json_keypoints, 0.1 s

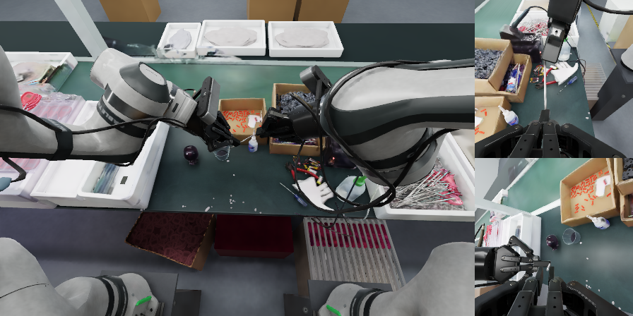R 393 -53 276, 29 68 -67, 0 -71 -71, 13. L 402 19 216, 0 -71 -70, -100 -1 0, 2. Camera 53 -13 702, 52 4 -85, 4 -100 -2
{"right": {"points": [357.9, -134.7, 356.7, 393.3, -41.7, 287.5, 393.2, -65.1, 264.1]}, "left": {"points": [401.8, 104.3, 301.0, 391.1, 19.1, 216.5, 413.4, 19.2, 216.4]}}

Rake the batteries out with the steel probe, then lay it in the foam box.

{"right": {"points": [361.2, -130.4, 349.5, 396.9, -37.2, 280.7, 397.1, -61.1, 256.7]}, "left": {"points": [401.8, 104.3, 301.0, 392.3, 19.1, 216.5, 412.3, 19.2, 216.4]}}
